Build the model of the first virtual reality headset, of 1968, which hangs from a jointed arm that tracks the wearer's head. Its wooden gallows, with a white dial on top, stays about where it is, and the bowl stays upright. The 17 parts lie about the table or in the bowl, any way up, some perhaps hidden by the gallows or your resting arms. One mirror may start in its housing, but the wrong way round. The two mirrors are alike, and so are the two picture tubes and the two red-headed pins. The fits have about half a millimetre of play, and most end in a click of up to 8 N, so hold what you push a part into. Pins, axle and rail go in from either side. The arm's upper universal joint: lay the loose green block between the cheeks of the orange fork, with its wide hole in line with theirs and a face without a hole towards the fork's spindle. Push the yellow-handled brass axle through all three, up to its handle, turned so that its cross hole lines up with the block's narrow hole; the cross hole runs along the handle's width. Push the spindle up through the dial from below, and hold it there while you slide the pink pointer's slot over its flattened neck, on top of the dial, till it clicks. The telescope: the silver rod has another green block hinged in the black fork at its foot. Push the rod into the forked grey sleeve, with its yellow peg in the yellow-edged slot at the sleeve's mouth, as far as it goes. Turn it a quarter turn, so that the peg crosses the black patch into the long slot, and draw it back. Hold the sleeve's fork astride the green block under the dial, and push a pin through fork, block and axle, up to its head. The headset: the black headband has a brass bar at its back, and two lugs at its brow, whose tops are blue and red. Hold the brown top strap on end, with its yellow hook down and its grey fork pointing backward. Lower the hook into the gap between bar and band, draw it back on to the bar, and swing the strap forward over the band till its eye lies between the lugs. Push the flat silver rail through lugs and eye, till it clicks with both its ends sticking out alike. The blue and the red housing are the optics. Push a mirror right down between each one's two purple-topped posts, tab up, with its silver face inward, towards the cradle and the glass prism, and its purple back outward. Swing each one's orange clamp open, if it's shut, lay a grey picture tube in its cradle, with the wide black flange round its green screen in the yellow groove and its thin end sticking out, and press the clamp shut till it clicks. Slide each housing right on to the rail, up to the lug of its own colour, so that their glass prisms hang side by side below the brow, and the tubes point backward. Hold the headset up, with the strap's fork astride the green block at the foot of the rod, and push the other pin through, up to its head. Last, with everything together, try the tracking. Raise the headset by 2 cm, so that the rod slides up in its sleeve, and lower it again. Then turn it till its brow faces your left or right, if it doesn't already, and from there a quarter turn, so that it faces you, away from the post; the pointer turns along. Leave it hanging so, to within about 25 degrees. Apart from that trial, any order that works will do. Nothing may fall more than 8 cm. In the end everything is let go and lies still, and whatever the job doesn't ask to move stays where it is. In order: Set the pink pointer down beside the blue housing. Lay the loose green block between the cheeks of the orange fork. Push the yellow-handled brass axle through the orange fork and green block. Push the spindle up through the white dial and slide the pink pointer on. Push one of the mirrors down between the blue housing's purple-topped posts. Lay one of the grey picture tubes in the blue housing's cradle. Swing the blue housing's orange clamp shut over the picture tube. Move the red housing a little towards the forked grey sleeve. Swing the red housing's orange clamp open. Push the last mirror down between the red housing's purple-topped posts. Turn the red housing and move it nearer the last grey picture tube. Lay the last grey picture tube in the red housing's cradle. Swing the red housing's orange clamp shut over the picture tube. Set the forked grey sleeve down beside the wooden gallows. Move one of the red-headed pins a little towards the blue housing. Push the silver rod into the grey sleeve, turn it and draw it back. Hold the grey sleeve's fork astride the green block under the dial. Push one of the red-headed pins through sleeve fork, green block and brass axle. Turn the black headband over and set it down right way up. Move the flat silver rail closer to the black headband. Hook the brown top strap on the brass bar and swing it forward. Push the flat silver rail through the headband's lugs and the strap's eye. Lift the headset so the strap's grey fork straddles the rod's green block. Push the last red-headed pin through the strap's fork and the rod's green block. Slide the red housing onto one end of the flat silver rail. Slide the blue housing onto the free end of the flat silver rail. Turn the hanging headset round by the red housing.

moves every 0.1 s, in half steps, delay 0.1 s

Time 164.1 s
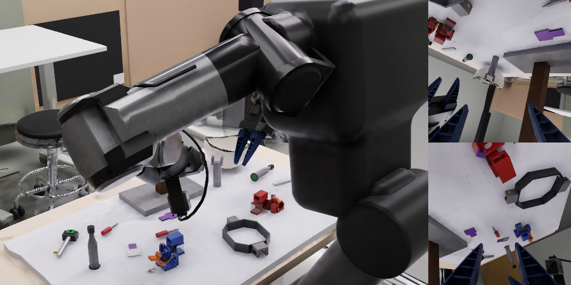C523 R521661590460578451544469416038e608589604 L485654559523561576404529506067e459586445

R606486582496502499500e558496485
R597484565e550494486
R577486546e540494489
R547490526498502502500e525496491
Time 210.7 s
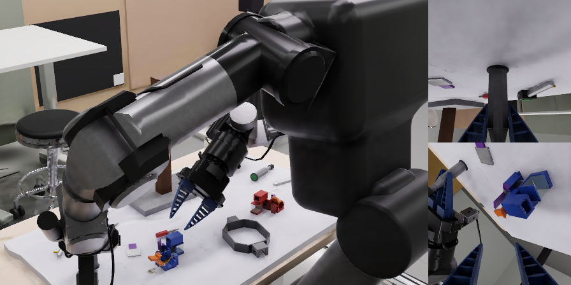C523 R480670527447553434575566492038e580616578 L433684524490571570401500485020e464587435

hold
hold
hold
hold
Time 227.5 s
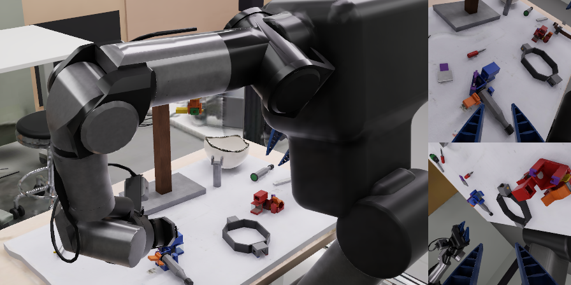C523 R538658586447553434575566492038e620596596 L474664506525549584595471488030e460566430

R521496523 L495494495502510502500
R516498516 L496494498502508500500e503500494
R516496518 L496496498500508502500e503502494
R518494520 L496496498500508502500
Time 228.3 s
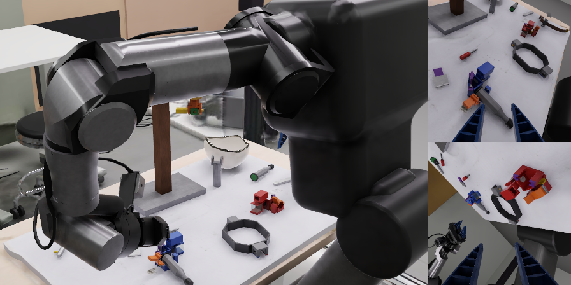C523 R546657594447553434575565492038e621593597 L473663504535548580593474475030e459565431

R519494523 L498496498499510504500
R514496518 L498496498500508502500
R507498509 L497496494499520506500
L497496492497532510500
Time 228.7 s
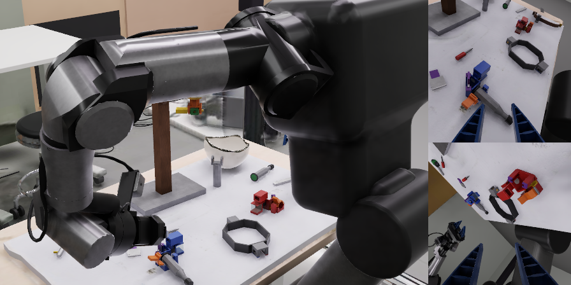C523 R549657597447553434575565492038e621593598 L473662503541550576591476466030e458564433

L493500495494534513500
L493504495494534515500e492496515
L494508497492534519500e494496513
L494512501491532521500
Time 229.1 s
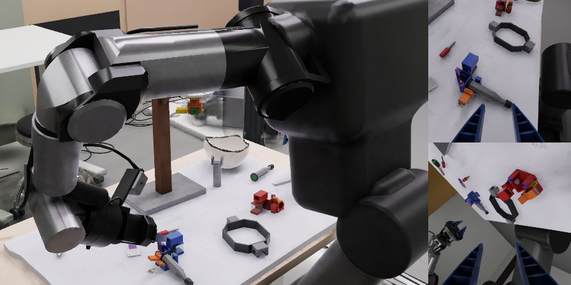C523 R549656597447553434575565492038e621593598 L472664501552558563583481448030e457563437

L493514505489530521500
L495516507487528523500
L495518509487526525500
L495520511487524525500
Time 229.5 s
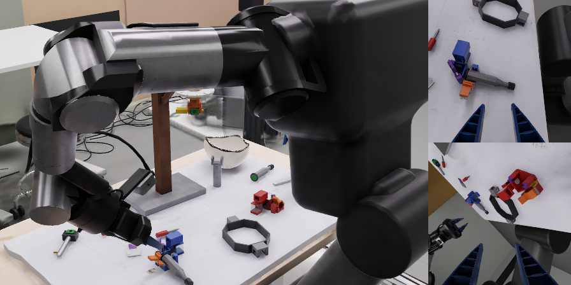C523 R549656597447553434575566492038e621593598 L471668501553572545574488433030e454561441

L492522513485520526500
L492522515485518526500e493496523
L496510512492514517500e497506506
L496508516492510515500
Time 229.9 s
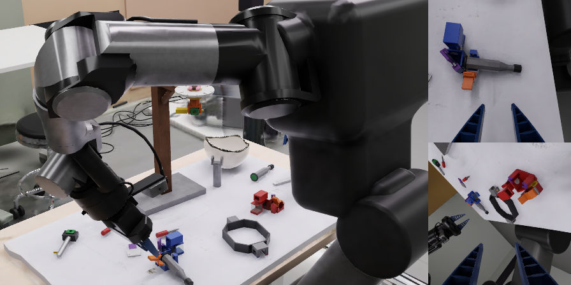C523 R549656597447553434575565492038e621593598 L468672503543585530565493424030e452558448

L495516509488508519500
L496512516490512519500
L496510512490510517500
L494510513492508517500e496508516
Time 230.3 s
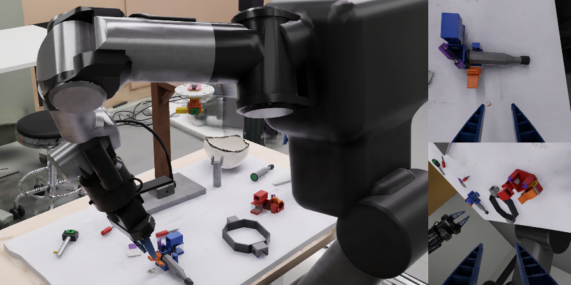C523 R549656597447553434575565492038e621593598 L467676505532593520563495422030e451558453

L495510511492506517500e499516508
L497510510492504513500
L501508508493506511500
L497504510492504513500
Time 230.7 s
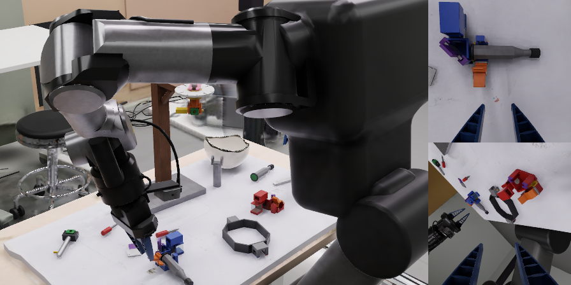C523 R549656597447553434575565492038e621593598 L465678507522597513561497421030e451560456

L497504508493504511500e499518506
L497504508495504509500e501524496
L501506506495500507500
L501504506495502509500
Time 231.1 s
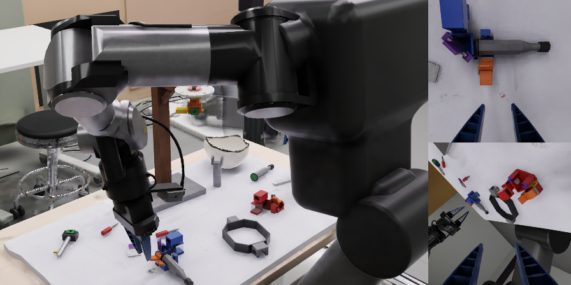C523 R549656597447553434575565492038e621593598 L463679508515599508560498420030e450562458

L501502506497504506500
L499502504497502506500e500514502
L496504501495500509500e501518504
L501504508495502509500
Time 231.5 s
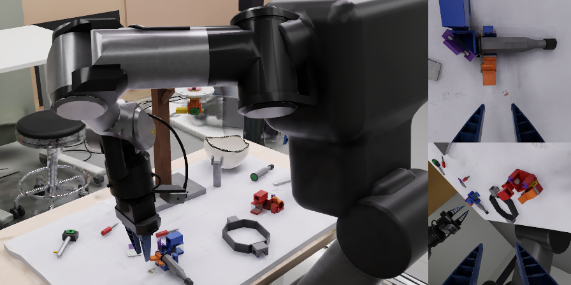C523 R549656597447553434575565492038e621593598 L462680509509599505560499420030e450564460

L501504508495502507500
L497502508495502509500
L495502507495502509500
L499504506495502507500
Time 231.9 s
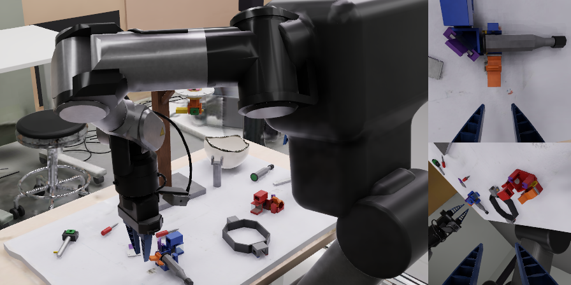C523 R549656597447553434575565492038e621593598 L462681510502600502560500420030e450566463

L500502502497502506500
hold
hold
hold
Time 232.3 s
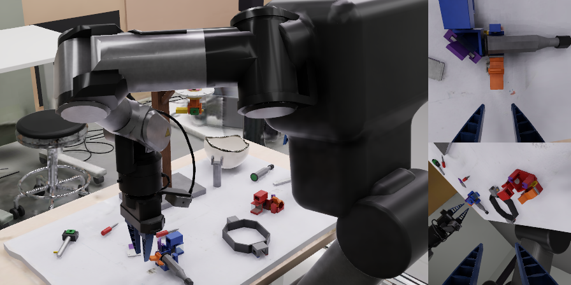C523 R549656597447553434575565492038e621593598 L462681511499600500559501419030e450567466

hold
L500510500500500500476
L502524502500500500476
L502532502500500500488
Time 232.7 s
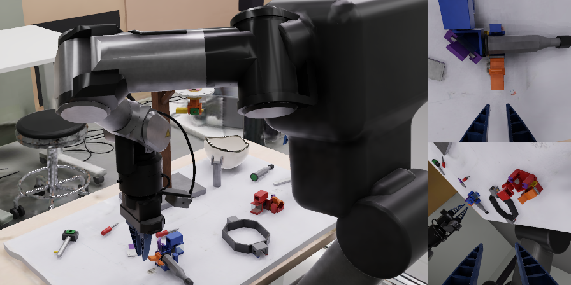C523 R549656597447553434575565492038e621593598 L462683511499600500559501419003e450568466

L502522498
L506520501
L509524505e506530503
L509524505e506532501
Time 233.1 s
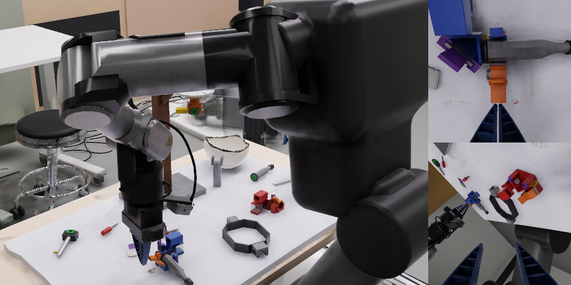C523 R549656597447553434575565492038e621593598 L463687512499600500558501419002e451571468

L515498510
L520476515
L527468526
L529470528
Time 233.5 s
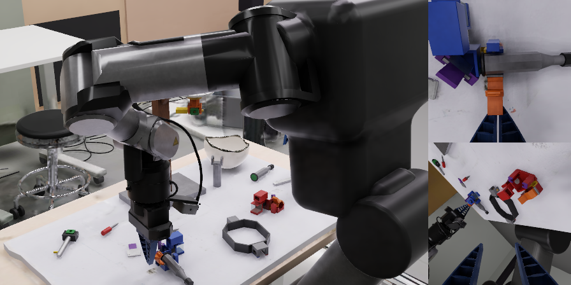C523 R549656597447553434575565492038e621593598 L466685514499600500559501419002e451573469

L525482521
L515494512
L509500507
L509500509
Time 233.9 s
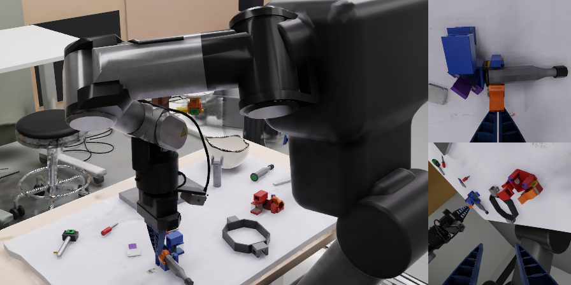C523 R549656597447553434575565492038e621593598 L470683517499600500559500419002e451573471

L509500509
L507500509
L507500509
L507498509
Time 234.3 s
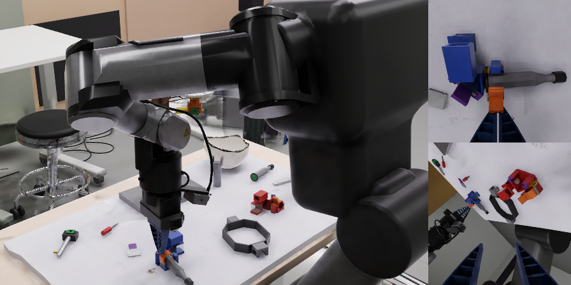C523 R549656597447553434575565492038e621593598 L471683518499600500559500419002e452573472

L507498509
L509500509
L505500507
L501498504
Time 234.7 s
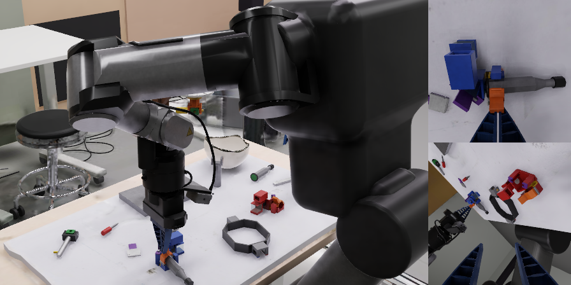C523 R549656597447553434575565492038e621593598 L473683519499600500559500419002e452574473

hold
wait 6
L502504502
L505506505
L505508505
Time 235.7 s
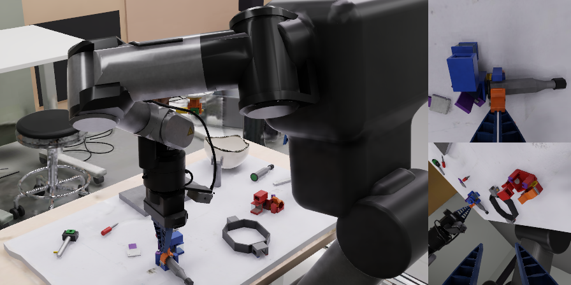C523 R549656597447553434575565492038e621593598 L473683520499600500558501419002e452574474

L504508502
L502510500
L502512500
L502510498
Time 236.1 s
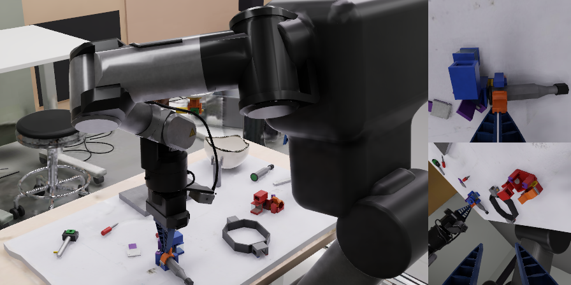C523 R549656597447553434575565492038e621593598 L474684521499600501558501419002e452575475

L502508496
L501508496
L500510498
L501510496
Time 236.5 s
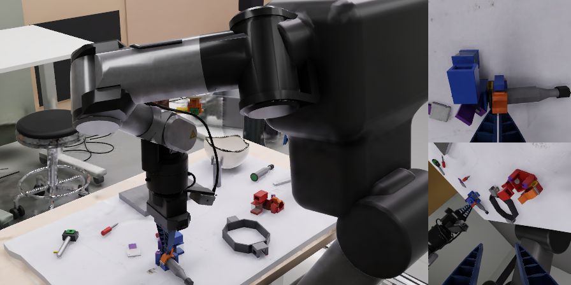C523 R549656597447553434575565492038e621593598 L474685521499600501558501419002e453576475

L501510496
L501510496
L501510496
L499510496
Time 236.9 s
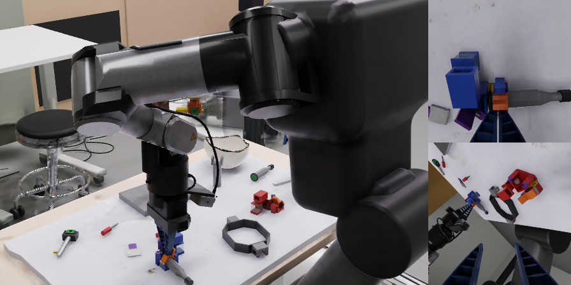C523 R549656597447553434575565492038e621593598 L474687521499600501558501419002e453577476

L499508496
L499508496
L500500500
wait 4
L500464500
L500426500
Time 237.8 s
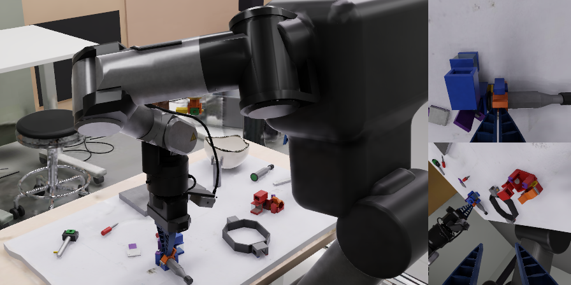C523 R549656597447553434575565492038e621593598 L475685521499600499559500419002e453576476

L495442505
L498480504
hold
hold
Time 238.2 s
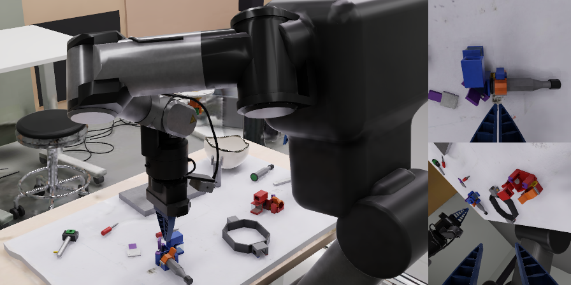C523 R549656597447553434575565492038e621593598 L474678521499600500559501419002e451571475

hold
L498504498
L499508496
L499512496
L499512494
L499512496
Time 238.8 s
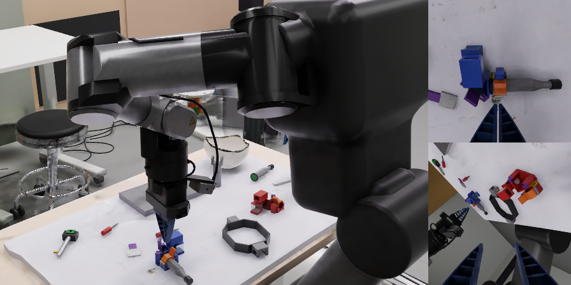C523 R549656597447553434575565492038e621593598 L474679521499600500559501419002e451572474

L499510496
L499510496
L499512496
L499512496
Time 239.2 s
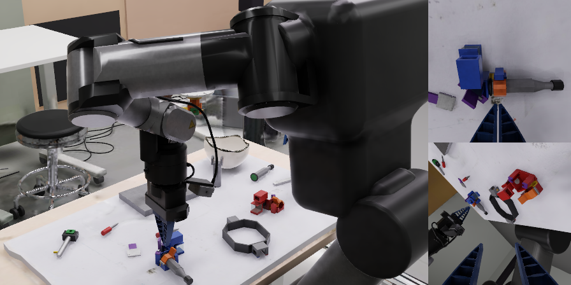C523 R549656597447553434575565492038e621593598 L474680521499600501559501419002e452572474

L499512496500502500500
L499512496
L499512494
L499508496
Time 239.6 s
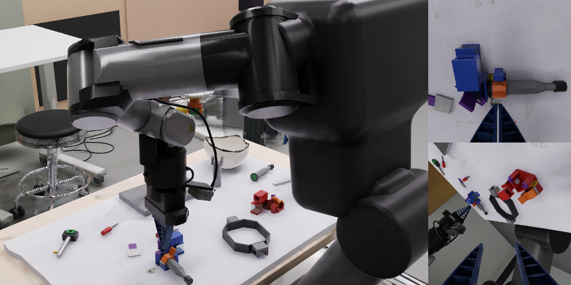C523 R549656597447553434575565492038e621593598 L473682520499600501558501419002e452573474

L500504498
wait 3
L500506498
L502508500
L504510501
